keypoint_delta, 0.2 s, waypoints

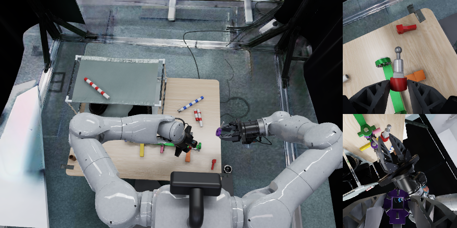R 212 1043 347, -97 22 -8, -4 -50 -86, 34. L 87 1174 320, 39 92 -4, -42 13 -90, 21. Camera 1304, 0 92 38, 100 0 0

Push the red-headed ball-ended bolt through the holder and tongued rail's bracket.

R500500500499493489501507511 L529512481509496511498500486
